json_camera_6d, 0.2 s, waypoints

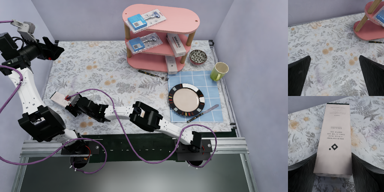R -416 50 1001, -89 -27 37, 42 -81 42, 56. L -423 -228 816, 40 -65 64, 91 24 -34, 91. Camera 970, 2 -46 -89
{"right": {"position": [-0.416, 0.050, 1.001], "rotation": [-0.188, -0.526, -0.829, 0.417, -0.807, 0.418], "gripper": 0.056}, "left": {"position": [-0.423, -0.228, 0.816], "rotation": [-0.067, -0.719, -0.692, 0.912, 0.237, -0.335], "gripper": 0.091}}

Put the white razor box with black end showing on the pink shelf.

{"right": {"position": [-0.419, 0.036, 0.976], "rotation": [-0.163, -0.520, -0.838, 0.417, -0.806, 0.420], "gripper": 0.051}, "left": {"position": [-0.422, -0.228, 0.816], "rotation": [-0.067, -0.719, -0.692, 0.912, 0.238, -0.336], "gripper": 0.091}}
